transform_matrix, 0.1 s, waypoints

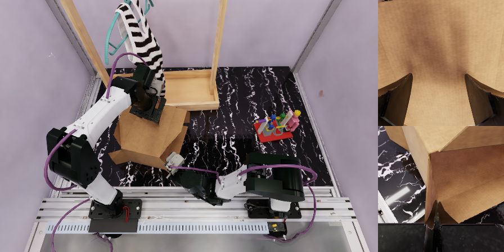R 148 111 74, 61 75 -25, 78 -63 2, 3. L 326 182 160, 33 -13 -94, -36 -93 0, 77. Camera -118 7 853, 51 2 -86, 0 -100 -2
right matrix: 0.144 0.776 0.614 0.148 0.203 -0.630 0.750 0.111 0.968 0.016 -0.248 0.074; gripper: 0.003
left matrix: 0.874 -0.356 0.330 0.326 -0.333 -0.934 -0.128 0.182 0.353 0.002 -0.935 0.160; gripper: 0.077

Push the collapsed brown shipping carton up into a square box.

right matrix: 0.134 0.777 0.615 0.147 0.207 -0.629 0.750 0.112 0.969 0.027 -0.245 0.075; gripper: 0.000
left matrix: 0.875 -0.356 0.327 0.324 -0.333 -0.934 -0.127 0.183 0.351 0.002 -0.936 0.154; gripper: 0.078
